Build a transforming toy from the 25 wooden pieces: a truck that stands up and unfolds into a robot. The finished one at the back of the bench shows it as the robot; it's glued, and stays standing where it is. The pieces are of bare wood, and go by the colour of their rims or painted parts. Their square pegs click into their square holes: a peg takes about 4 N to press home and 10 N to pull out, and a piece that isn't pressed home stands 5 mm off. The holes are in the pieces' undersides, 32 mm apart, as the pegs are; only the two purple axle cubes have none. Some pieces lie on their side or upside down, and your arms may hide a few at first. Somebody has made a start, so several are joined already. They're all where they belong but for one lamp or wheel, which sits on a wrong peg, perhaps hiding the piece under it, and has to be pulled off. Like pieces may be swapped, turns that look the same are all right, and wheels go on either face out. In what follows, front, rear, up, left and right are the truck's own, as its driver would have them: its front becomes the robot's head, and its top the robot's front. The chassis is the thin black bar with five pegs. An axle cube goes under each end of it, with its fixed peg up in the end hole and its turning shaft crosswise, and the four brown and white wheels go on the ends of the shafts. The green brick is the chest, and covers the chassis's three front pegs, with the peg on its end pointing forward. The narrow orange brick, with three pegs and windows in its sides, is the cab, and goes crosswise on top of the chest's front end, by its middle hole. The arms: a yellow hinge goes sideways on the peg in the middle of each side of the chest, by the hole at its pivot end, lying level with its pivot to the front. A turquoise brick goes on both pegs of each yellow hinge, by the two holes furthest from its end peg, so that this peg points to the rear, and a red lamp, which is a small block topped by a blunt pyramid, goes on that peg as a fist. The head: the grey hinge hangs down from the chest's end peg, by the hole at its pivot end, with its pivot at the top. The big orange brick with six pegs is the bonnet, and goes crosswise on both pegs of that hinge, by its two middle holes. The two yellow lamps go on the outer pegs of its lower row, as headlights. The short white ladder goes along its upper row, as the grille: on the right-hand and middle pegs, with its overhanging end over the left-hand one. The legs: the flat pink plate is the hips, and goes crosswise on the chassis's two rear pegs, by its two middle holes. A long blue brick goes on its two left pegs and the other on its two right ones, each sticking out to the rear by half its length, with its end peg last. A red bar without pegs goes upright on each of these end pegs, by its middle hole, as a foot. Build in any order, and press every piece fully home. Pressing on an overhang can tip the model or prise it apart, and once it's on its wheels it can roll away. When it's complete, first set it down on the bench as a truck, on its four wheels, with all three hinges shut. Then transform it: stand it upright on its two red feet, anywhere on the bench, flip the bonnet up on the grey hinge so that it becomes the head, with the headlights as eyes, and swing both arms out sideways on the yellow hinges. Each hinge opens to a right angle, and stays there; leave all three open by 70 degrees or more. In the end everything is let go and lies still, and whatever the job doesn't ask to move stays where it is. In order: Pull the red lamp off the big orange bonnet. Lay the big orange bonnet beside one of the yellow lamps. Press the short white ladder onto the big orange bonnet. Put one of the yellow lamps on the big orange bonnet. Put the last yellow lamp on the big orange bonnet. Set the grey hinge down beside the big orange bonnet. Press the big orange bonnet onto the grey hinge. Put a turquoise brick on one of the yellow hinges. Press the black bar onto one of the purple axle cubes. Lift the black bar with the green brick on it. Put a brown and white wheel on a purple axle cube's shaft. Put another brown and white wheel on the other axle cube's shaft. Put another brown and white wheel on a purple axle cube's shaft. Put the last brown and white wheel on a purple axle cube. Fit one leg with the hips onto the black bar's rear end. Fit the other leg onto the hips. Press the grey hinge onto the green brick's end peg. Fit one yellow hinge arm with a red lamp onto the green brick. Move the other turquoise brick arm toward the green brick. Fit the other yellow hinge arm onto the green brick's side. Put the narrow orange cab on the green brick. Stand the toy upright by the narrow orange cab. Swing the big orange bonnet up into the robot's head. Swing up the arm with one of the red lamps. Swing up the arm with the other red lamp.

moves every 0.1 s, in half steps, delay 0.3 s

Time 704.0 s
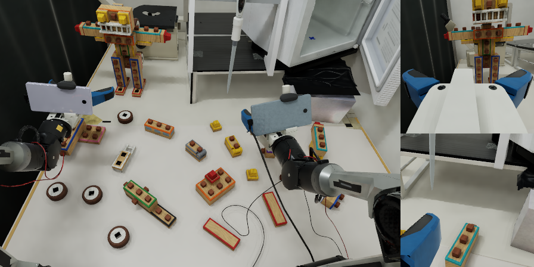C548 R544639396482526595597491521043 L421633417503500600600507497144

R465512446490486497500
R455516433489482496500
R467512452493488498500
R468514449493486498500
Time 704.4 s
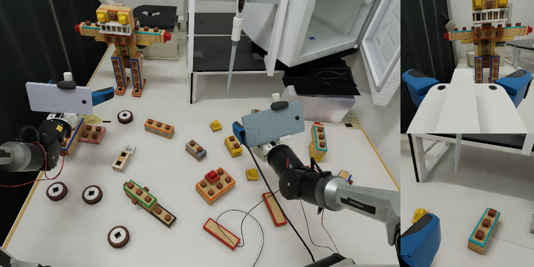C548 R537642387477533592596491528043 L421633417503500600600507497144

R465514443492484499500
R458518431490480497500
R469514451493484498500
R472516448493484498500
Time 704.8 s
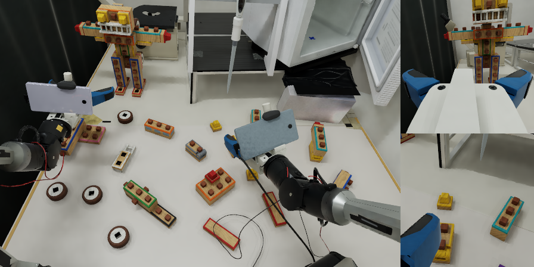C548 R531645378469538587593491537043 L421633417503500600600507497144

R468514444493482501500
R463514437492480499500
R471514447492482499500
R477510455494486499500
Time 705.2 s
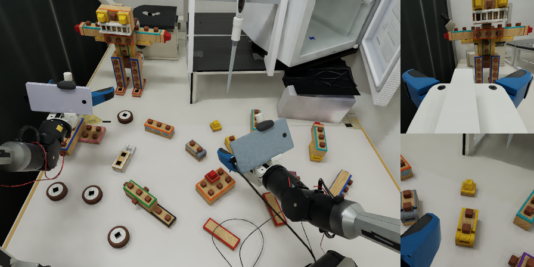C548 R525648368462543582589492546043 L421633417503500600600507497144

R480508462496488501500
R484504467497488500500
R486504473498490501500
R489502476498492501500
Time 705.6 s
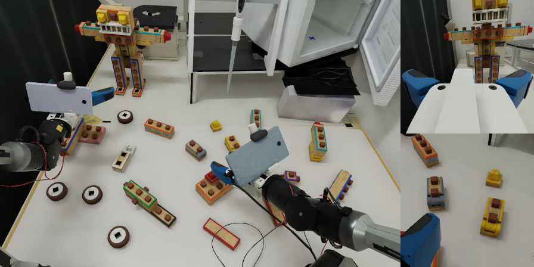C548 R521651361455546576584493554043 L421633417503500600600507497144

R488500479498492501500
R488500481500492500500
R490500480498494501500
R490500480500494500500
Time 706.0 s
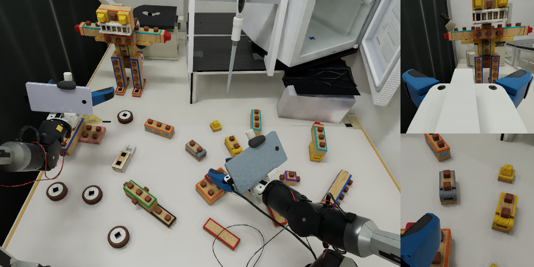C548 R519652356451548573581495558043 L421633417503500600600507497144

R494500487
R497498492
R499494498
R500492500
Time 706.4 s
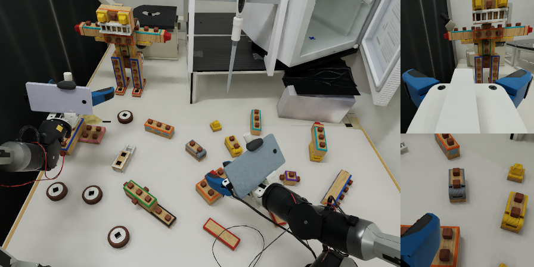C548 R517653353448549570579495561043 L421633417503500600600507497144

R500492500
R500492500
R500494500
hold
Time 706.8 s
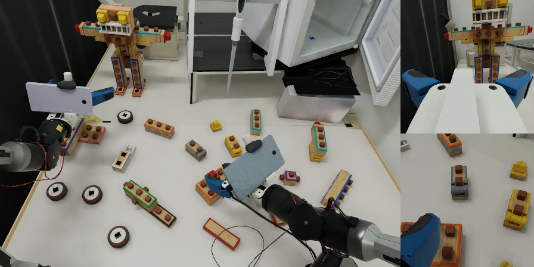C548 R517653352448549570579495562043 L421633417503500600600507497144

hold
hold
hold
R497506502
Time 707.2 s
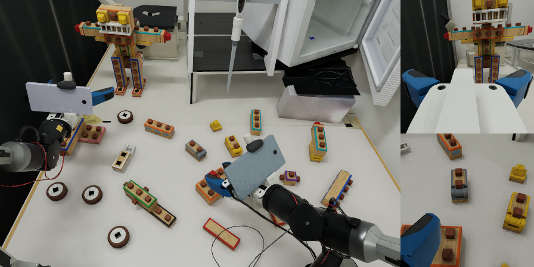C548 R517652352448548571579495561043 L421633417503500600600507497144

R498508507
R498514514
R500516520
R501522527
R500524533500502500500
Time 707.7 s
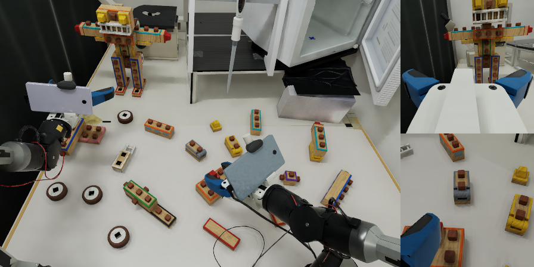C548 R516652352447548570578495562043 L421633417503500600600507497144

R498516527
R492516519
R491514517501500504500
R491516517
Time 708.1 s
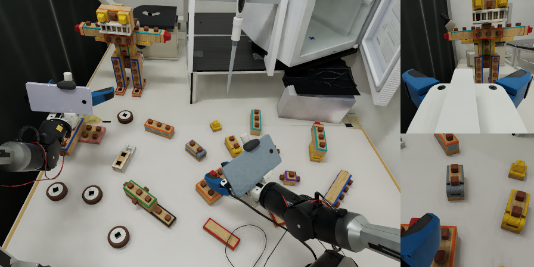C548 R517657355448550569578495562043 L421633417503500600600507497144

R491514515
R491512515
R494512515
R493512513
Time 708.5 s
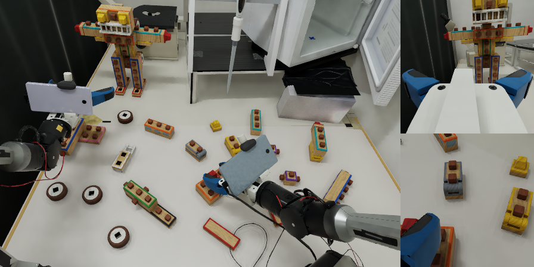C548 R515660357448550569578496562043 L421633417503500600600507497144

R494512512
R496506508
R498502507
R498500504
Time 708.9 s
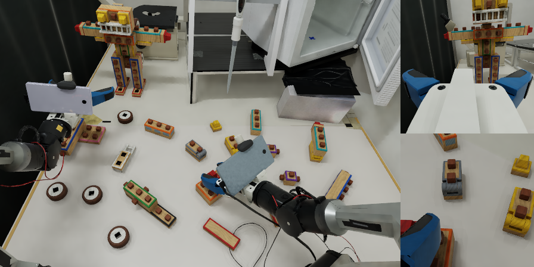C548 R515662359448550569578496562043 L421633417503500600600507497144

R498500504
R498500504
R498500504
hold
hold
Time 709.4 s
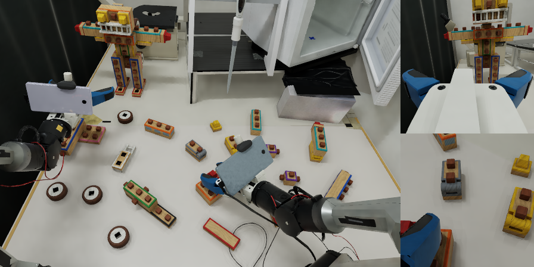C548 R514663359448550569578496562043 L421633417503500600600507497144

hold
hold
hold
R500502500499498498460 L521480488504508492460
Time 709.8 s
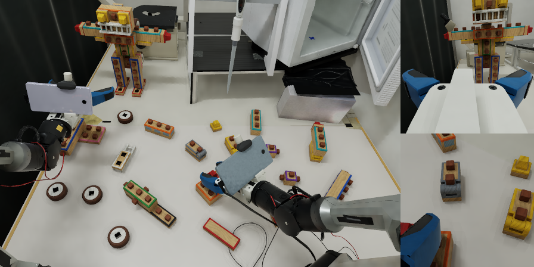C548 R514663360447549570578496562043 L421633417503500600600507497144

R500500500500498500460 L542460479507516487460
R500500500500498500473 L542460479507514487462
R500502500499500498483 L550452473509518485481
R500500500499500498483 L557448465509520483493
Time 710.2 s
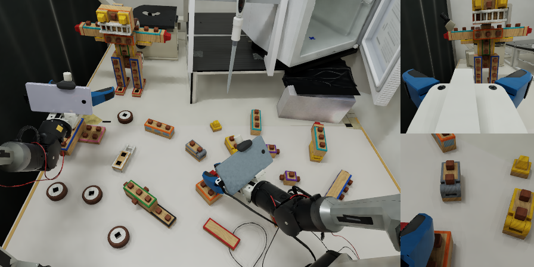C548 R514663360447549569578496562023 L422633417505500600600505495119

R500500500499500498483 L569442458510524480500
R501486502 L573440453508528478500
R501470502 L574440449508528478500
R502456503 L575442446508528478500
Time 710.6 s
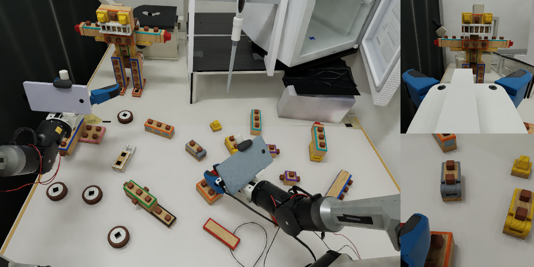C548 R514663360447549569578497562018 L429626413513496599599497487091

R498458507 L552458462506520485500
R495450517499508508490 L552460459506520485500
R494444525493512513490 L560458450505524483500
R493438531488516517490 L569452438505528481500
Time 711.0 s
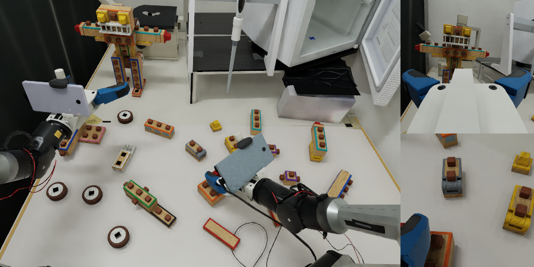C548 R515661359448553567578497563018 L440619406526491596595487473091

R493450523491512515490 L553460454503522485500
R495454519490512516490 L553464451502522486500
R494454518486514518490 L557466443500524484500
R492448522483518521490 L565468431499528483500
